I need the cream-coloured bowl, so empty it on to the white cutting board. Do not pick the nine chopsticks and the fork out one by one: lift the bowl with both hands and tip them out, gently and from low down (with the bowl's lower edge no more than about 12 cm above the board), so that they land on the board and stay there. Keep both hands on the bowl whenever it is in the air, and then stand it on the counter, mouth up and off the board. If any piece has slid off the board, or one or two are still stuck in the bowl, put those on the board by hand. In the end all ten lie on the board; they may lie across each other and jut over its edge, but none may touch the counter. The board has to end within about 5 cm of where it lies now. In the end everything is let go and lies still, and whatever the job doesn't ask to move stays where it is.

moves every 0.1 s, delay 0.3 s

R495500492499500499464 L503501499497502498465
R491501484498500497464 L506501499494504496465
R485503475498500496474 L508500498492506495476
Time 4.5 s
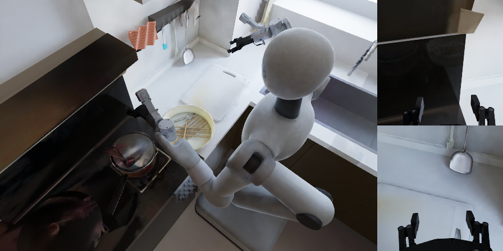C557 R557713520421558519526504596072e651716453 L437709414433525570572499569071e529736322

R482504470498500496492 L509501497491507495494
R483503471498499496500e533463510 L508501497491506496500
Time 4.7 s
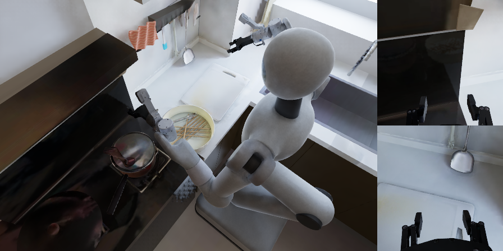C557 R556713518422560519527505596053e651716453 L438711414435529570573499568051e527736322

R487511471498500493500e535455513 L509504498491507495500
R486515466497500491500e524460514 L511506498491507494500
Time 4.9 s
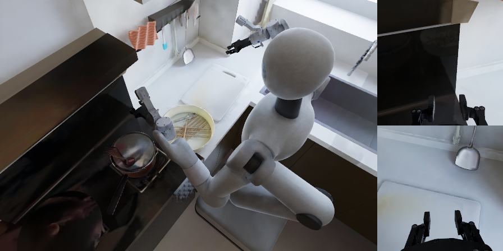C557 R553714513423561518527506596037e651715454 L440711413440536571576500564037e523734321

R485516464497499492500e513470513 L506509493489506496500
R485515466498499493500 L507511494489506496500e463462466
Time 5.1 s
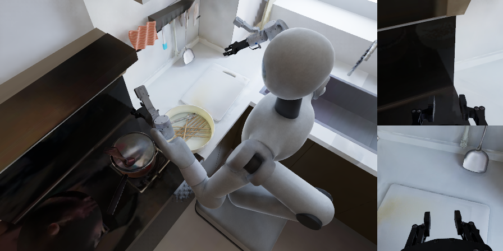C557 R550713509423562517527507596037e656710455 L442712413445543572580500561037e518732319

R484514468498499494500 L507512494489506496500
R482510468498499495500e492491512 L507512494489506496500
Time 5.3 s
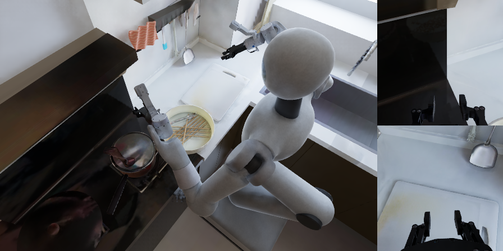C557 R547716502426566516528508596037e660704458 L444713413451549572583500556037e510726311

R489504481e498486510 L504508497493504497500e482473486
R489504482500499498500 L503508496493504497500e485476489
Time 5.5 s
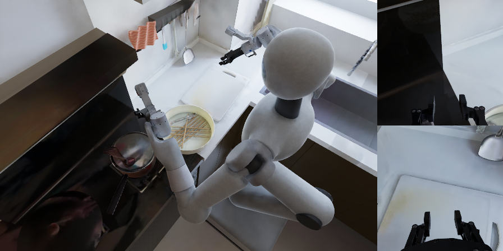C557 R544719495430570514528509596037e660701460 L446716412456556570585501553037e503719305

R486510476498500497500 L507512496492505495500
R482512468497499496500e487490514 L508514496490506495500
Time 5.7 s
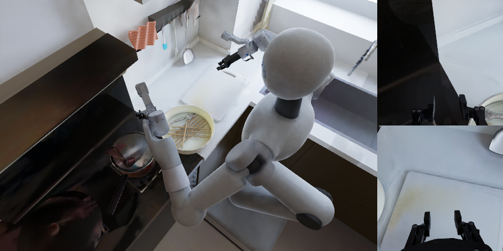C557 R541721489432572513528510595037e659699462 L448718411461562568587501549037e499713302

R487504480e495480514 L505509497494504497500e487474492
R490505485500499497500 L504508496494504497500
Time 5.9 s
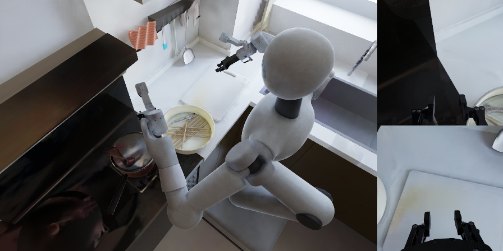C557 R539723486434574512529510595037e657698464 L449720411465566566589501546037e496708300

R486510478499500497500 L508513496491506495500
R481512469497499497500e477505510 L509516496490506494500e485468500
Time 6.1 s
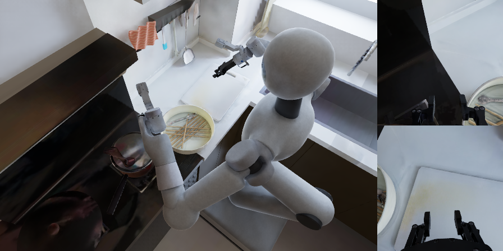C557 R536726479435576510528512595037e655697466 L451723410470571563591500543037e493703299

R480511468497499497500e475503511 L507516495490506495500
R482511473498499496500 L507516495489507495500
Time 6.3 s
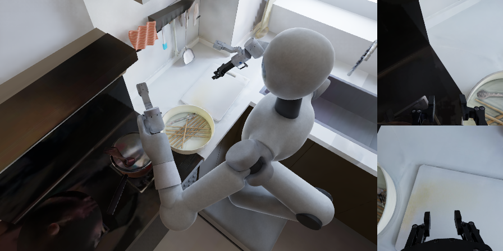C557 R534728477438578510529511595037e653695468 L453725410474575561592499539037e491699298

R481510473498499497500 L507515496490506495500e487468508
R481512473497499497500 L505515496490506495500
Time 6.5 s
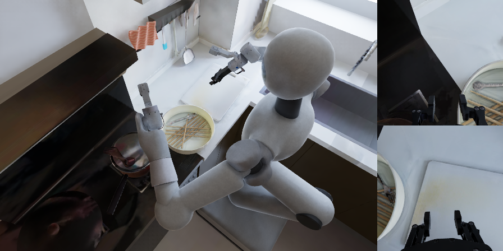C557 R531732470440580508529513595037e648697470 L455728409481580557594497535037e488693298

R481515471496499496500e471504507 L506517496489507494500
R484512476497500497500e477496508 L505514497490506495500e491472516
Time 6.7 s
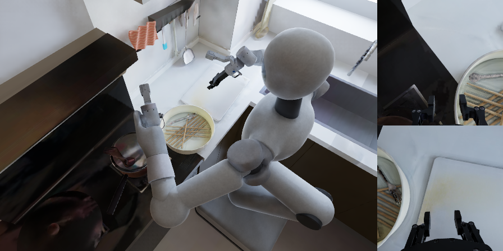C557 R528734465443582507530513595037e642699471 L457732408487585551595496530037e486687300

R487509483499500497500 L503512497491506496500
R488509485498499497500 L503511499491506496500
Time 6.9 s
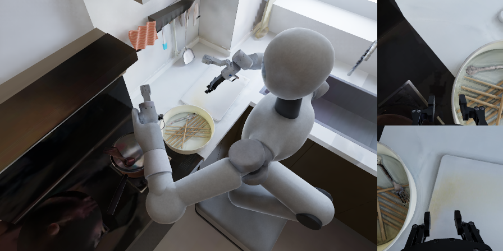C557 R525738459445584504530515594037e637702471 L459735408494589546596493526037e483681302

R489510484497499497500 L502511498492505496500e495479520
R491508488e486491507 L500508498494504498500
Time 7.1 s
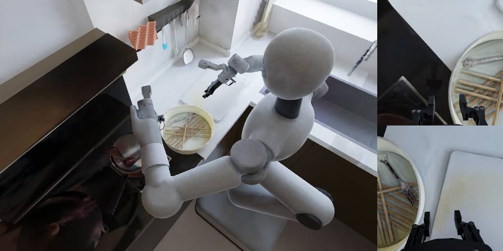C557 R522740455448585503530515594037e632702473 L461738407500592540597490522037e481676306

R493507490498500498500e488486509 L499507499494503498500
R495504498 L502507500494503498500
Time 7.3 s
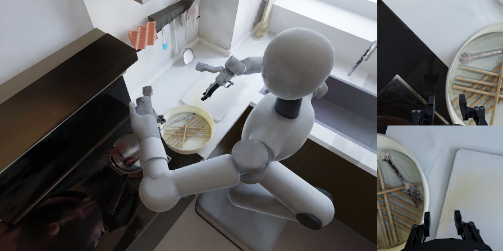C557 R520742452450586502530516594037e628702473 L462741407505594534597488519037e480672309

R495503498500500498500 L501506499495503498500e499482515
R496504496 L500505498496503498500e499480513
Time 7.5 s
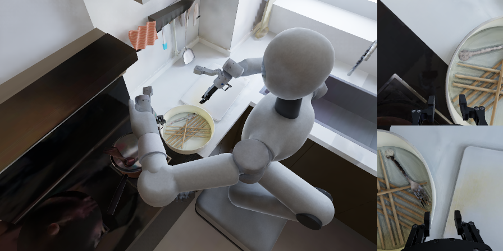C557 R519745448451587499530518594037e625702474 L462742406508595530598487516037e480669312

R496503496499500499500e493491505 L499503499497502499500
R497504496499500498500e494488506 L500504500497502499500
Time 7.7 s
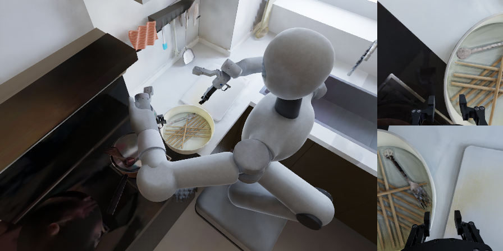C557 R518745448452588500531517594037e624700474 L463744407511596527598485515037e479667316

R497502500 L500504499497502499500
R496502499500500499500 L500504499497502499500e501483514
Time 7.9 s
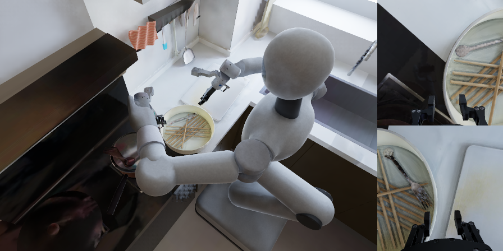C557 R517746447453588499531518594037e622700475 L463745406513596524598484513037e479664318

R498502498 L499503500e502481512
R499501498e498493503 L497500499
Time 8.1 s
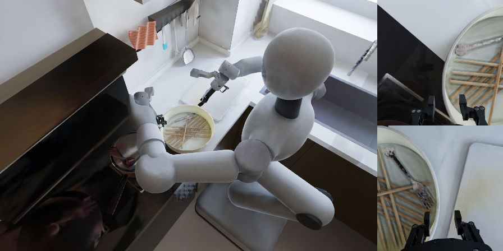C557 R517747446454589498531518593037e621698476 L463745406514597522598483512037e479663320

Re500493503
R500499502
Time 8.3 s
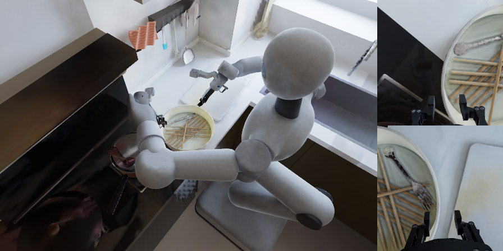C557 R516748446455589498531518593037e620698476 L464746406515597520598482511037e479660322

hold
hold
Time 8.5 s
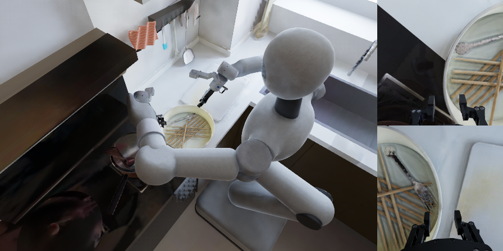C557 R516748446455589498531518593037e619697476 L463746406515597520598483511037e479658323

hold
R494509500 L502511502
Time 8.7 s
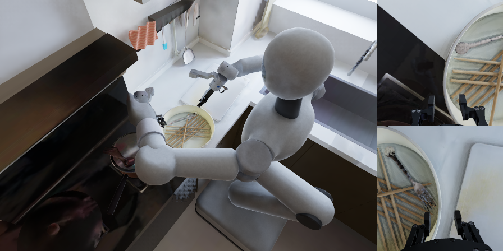C557 R516748446455589498531518593037e619697476 L463746406515597520598483511037e479658323

R490517499 L503519503
R490520496 L504521503
R495512496 L502512502e501496509
R496510497 L502509502e501493510
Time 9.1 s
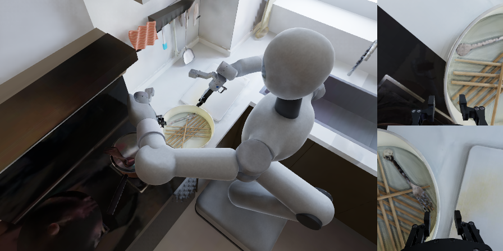C557 R514749447454589499531517593037e618697476 L463749407515597520598483511037e479659324

R495511499e496498501 L498509500
R496512498e495498501 L500510501
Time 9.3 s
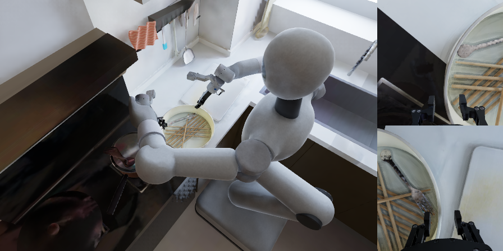C557 R512753446455589498531517593037e617699475 L464752407515597520598482511037e479660325

R496507500 L502510501
R496505499 L502508501
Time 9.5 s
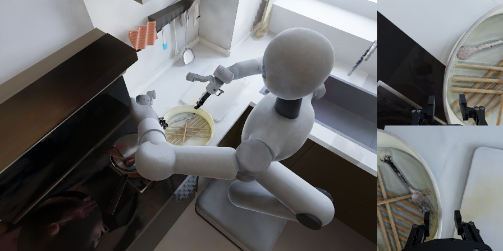C557 R512755446455589498531518593037e616699475 L464754408515597520598482511037e479659327

R496506499 L501507501e501495508
R497506499499500500500 L501506501e502493509
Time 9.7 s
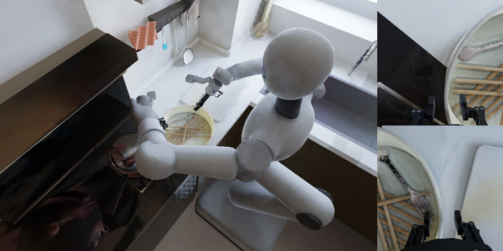C557 R511757446455589498531518593037e615699475 L464756408515597520598483511037e479660327

R498507499 L499505499
R498507499 L499505500499500500500
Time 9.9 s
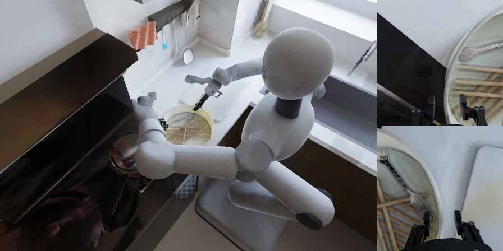C557 R510757446455589498531518593037e615699475 L465757408515597520598482511037e479660328

R499505498 L500504500
R500502498500500500464 L501503500499500500464
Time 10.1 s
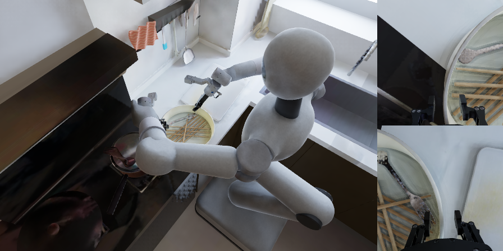C557 R509758446455589498531518593037e614700475 L465758408515597520598482511037e480659330

R500501499500500500464 L500502499500500500464
R500501499500500500475 L500501499500500500476
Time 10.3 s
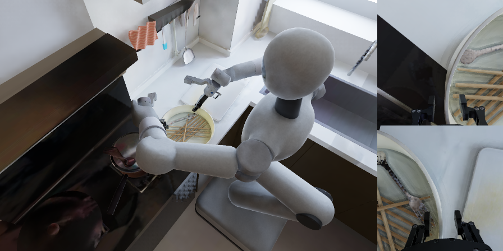C557 R509759446455589498531518593037e614700474 L465759409515597520598482511037e480659330

R501501499500500499494
R501502499500500499495
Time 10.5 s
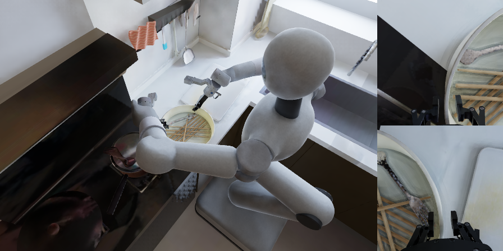C557 R509759446455589498531518593016e614700474 L465759409515597520598482511015e480659331

R500501500500500500495
hold
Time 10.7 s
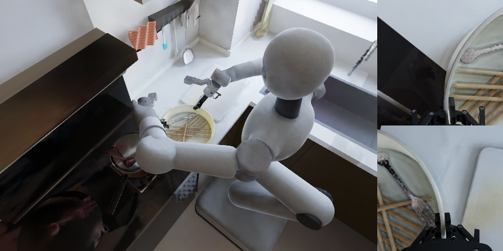C557 R509759446455589498531518593006e614700474 L465759409516597520598482511004e480659331

hold
hold
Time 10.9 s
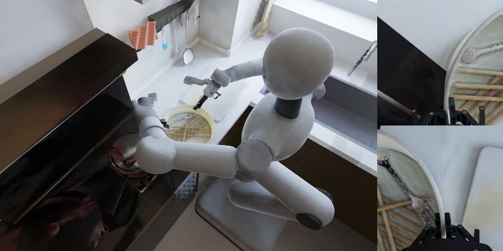C557 R509759445455589498531518593006e614700474 L465759409516597520598482511004e480659331

hold
hold
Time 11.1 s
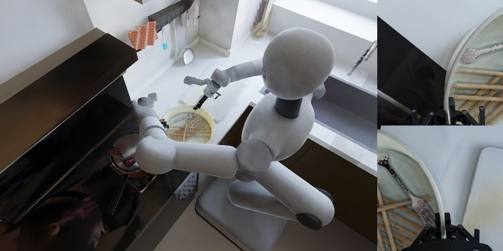C557 R509759445455589497531519593006e614700474 L465759409516597520598482511004e480659331

R501495500 L500495500
R501490500 L500489500
R501475508502500501495 L500475506501500501497
R501463515503500503495 L501463513503499502497
R504459530506499506495 L505458528507499506497
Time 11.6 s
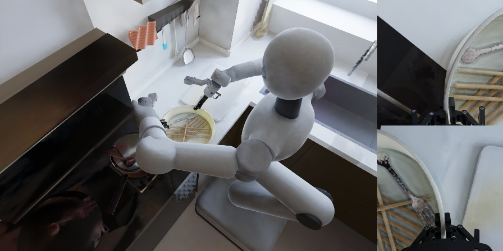C557 R509759445455589497532519593006e614700475 L466759408516597519598482511004e480658330

R508462541509499509495 L509459537509499508497e505479503
R510470542509500509495 L511467538509499508497e505481508
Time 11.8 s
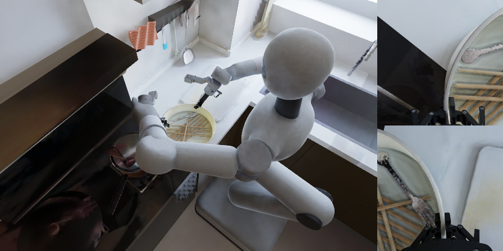C557 R510754446455589497531518593006e615698475 L466754409515597519598483511004e480656330

R511477538508500507495 L511475534507500507497
R511481535507500506495 L512481531506500506497
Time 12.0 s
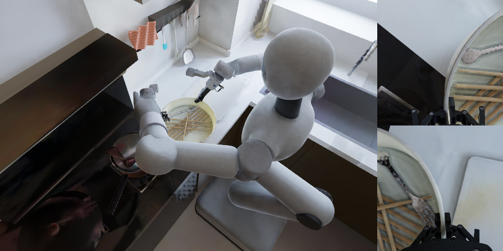C557 R511747452451587501529516594006e619695477 L467746415510597524598487512004e480653329

R507487524505500504495 L507487520504500504497
R507489525505500504495 L508489520504500503497
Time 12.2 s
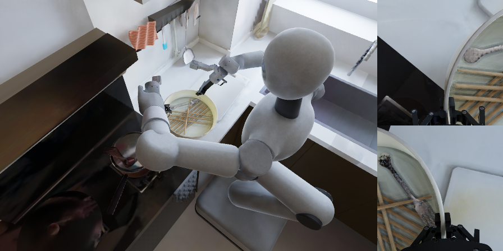C557 R512741459446584505528512595006e625691478 L469740423504595530599492512004e481649331

R508487531506500505495 L510487527505499505497
R511484538507501506495 L512484533507499506497e506491517
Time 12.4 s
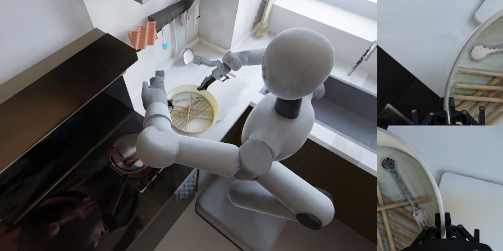C557 R514739465442581508527510596006e630689478 L471737428501594533599495512004e482648333

R508489525504501504495 L509489521504500503497
R508490525505501504495 L509490520504500504497
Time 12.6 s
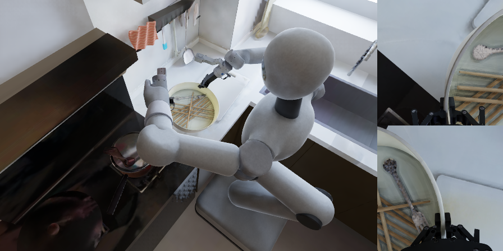C557 R515737469440579510526508596006e633688478 L472735432498593536599498512004e482648334

R509488532507500506495 L510489527506499506497
R512485538508500507495 L514486533507499506497
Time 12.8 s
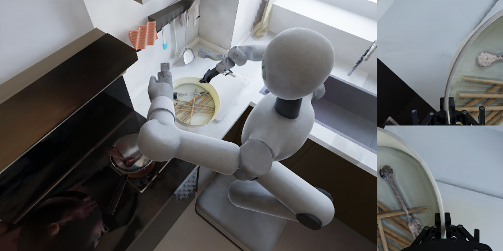C557 R517734475437577513526505597006e638685478 L474732438494592540599501513004e483647337

R509490525505501504495 L510491520504500503497
R509491525505501505495 L510492521505500504497
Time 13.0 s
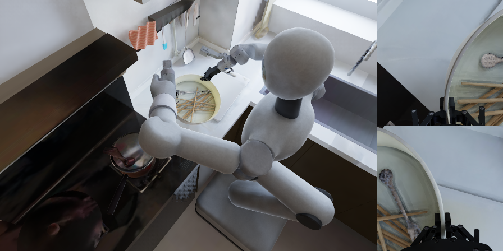C557 R518733480435574515525503597006e641683477 L475730442491590542599504513004e484646339

R510489532507500507495 L511490528507499506497
R514488538508500507495 L516489533508499507497e504508518
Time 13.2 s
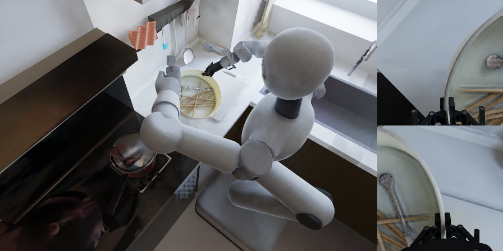C557 R520731486431571518524499597006e646681476 L478728448487588546599508514004e485645342

R510493524505501504495 L511494519504500504497e501508510
R510493525506501504495 L511495520505500503497
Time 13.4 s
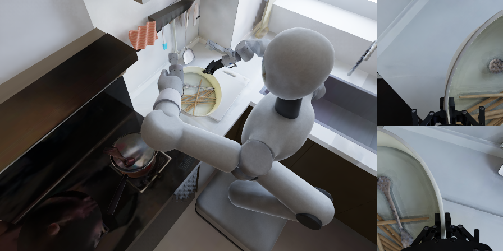C557 R521729491428567520524497597006e649679475 L479726452483585549598511515004e486645345

R511491531508500506495 L512492527507499506497
R514489538509500507495 L515490534508500507497
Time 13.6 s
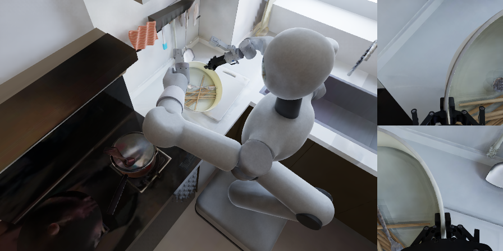C557 R523727497425563523524494597006e653676474 L482724458479582553598515516004e486646348

R510494524505500504495 L510495521505500504497
R511494524505501505495 L511495520505500505497
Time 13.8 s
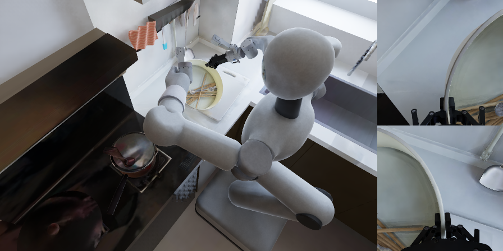C557 R525726501423559525524490597006e655674473 L483723462476579556597517517004e487648350

R512491531508500507495 L513493527508499507497
R516490538510500508495 L517492533509500508497e509516523
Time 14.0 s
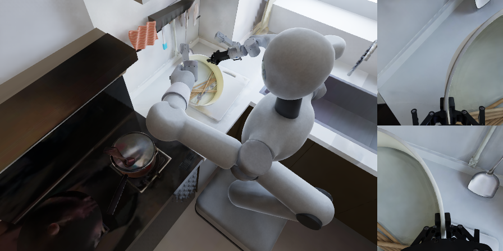C557 R527724507420554527524487596006e657672472 L486721468473575560596521518004e488648354

R510495523506501504495 L511496520505500504497e505514513
R511495523507501505495 L512496519506499505497
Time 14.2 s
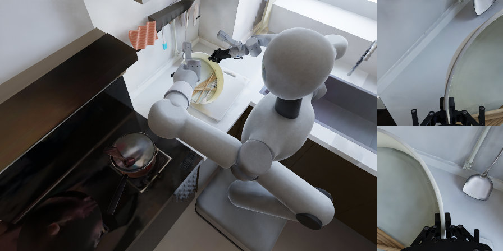C557 R529723512418549529524484596006e659671471 L488720472469571563595524520004e490649357

R514490530510500509495 L514491526510499509497
R515492528509500508495 L515493524509500508497
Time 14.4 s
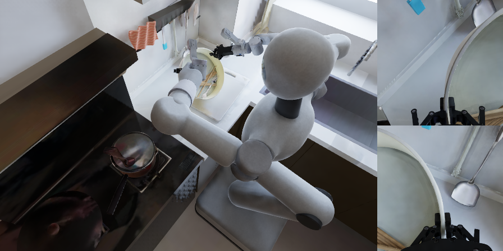C557 R531721518416544531525480595006e660670470 L490719478465566566594528521004e491652361

R514493523509501508495 L514495519509500508497e508519514
R514489523512501511495 L514491520511500511497e509523515
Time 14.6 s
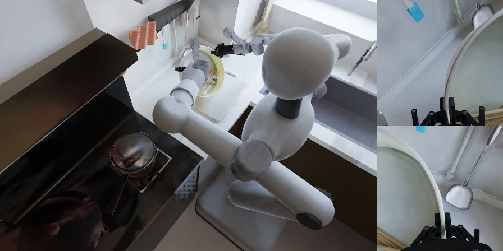C557 R533720522413537533526476594006e661669470 L492717482462561569592531524004e493654364

R514491517512501511495 L514494513511500510497
R510493509510500510495 L511495506510499509497
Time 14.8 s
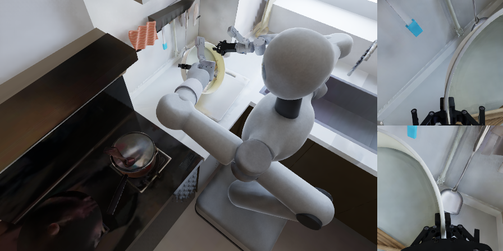C557 R535718527411530535527472592006e661669469 L495716487458553573590536526004e495656368

R507495502508500509495 L507497499509499508497
R505496499508501508495 L505498496508500508497e499517500
